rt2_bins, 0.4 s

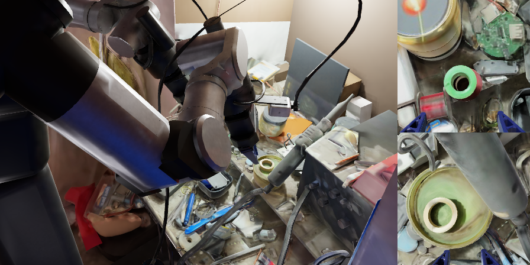R 423 -122 128, 36 -22 -91, -55 -84 -1, 25. L 409 95 123, 52 -21 -83, -37 -93 0, 55. Camera -5 -621 779, 37 65 -67, 87 -49 0

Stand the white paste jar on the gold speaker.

0 86 126 126 124 116 183 192 111 138 123 127 116 180 116
